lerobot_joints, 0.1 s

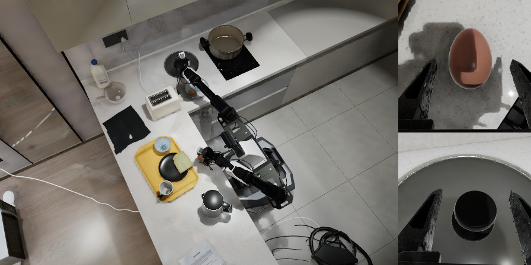R joints -78 135 -72 -37 -14 32, 73 -904 54, -21 -91 -35, -98 22 0, 66. L joints -62 120 -85 6 17 7, 288 -102 26, 27 -51 -81, -83 -56 8, 73. Camera 661 593 1967, -20 -40 -89, -89 45 0
{"right_j1.pos": -77.8, "right_j2.pos": 134.5, "right_j3.pos": -71.9, "right_j4.pos": -37.4, "right_j5.pos": -13.8, "right_j6.pos": 32.0, "right_grip.pos": 66, "left_j1.pos": -61.7, "left_j2.pos": 120.2, "left_j3.pos": -85.4, "left_j4.pos": 6.2, "left_j5.pos": 16.8, "left_j6.pos": 7.2, "left_grip.pos": 72}

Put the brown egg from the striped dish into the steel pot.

{"right_j1.pos": -79.6, "right_j2.pos": 126.6, "right_j3.pos": -67.0, "right_j4.pos": -33.9, "right_j5.pos": -8.0, "right_j6.pos": 29.0, "right_grip.pos": 71, "left_j1.pos": -60.1, "left_j2.pos": 112.3, "left_j3.pos": -80.1, "left_j4.pos": 7.9, "left_j5.pos": 12.4, "left_j6.pos": 7.6, "left_grip.pos": 73}
